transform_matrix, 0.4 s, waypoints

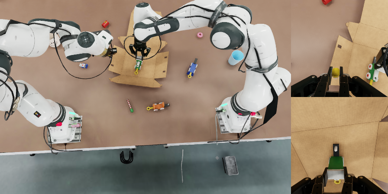R 364 37 61, -33 10 -94, -29 -96 0, 38. L 352 217 150, 36 -10 -93, 2 -99 11, 20. Camera -255 16 1139, 31 0 -95, -6 -100 -1
right matrix: 0.897 -0.291 -0.334 0.364 -0.273 -0.957 0.101 0.037 -0.349 0.001 -0.937 0.061; gripper: 0.038
left matrix: 0.934 0.021 0.356 0.352 0.060 -0.993 -0.097 0.217 0.352 0.112 -0.929 0.150; gripper: 0.020

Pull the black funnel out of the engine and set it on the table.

right matrix: 0.896 -0.296 -0.330 0.367 -0.277 -0.955 0.103 0.038 -0.346 -0.001 -0.938 0.062; gripper: 0.000
left matrix: 0.963 0.180 0.199 0.396 0.208 -0.969 -0.134 0.249 0.169 0.170 -0.971 0.151; gripper: 0.000
